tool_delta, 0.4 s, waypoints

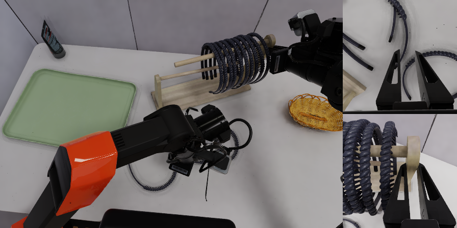R 261 442 408, -27 51 82, 95 0 32, 11. L 50 591 165, 17 98 10, -37 16 -91, 17. Camera 657, 0 89 45, 100 0 0

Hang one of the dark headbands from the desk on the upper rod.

R500500500500500500489 L497504551499497501501
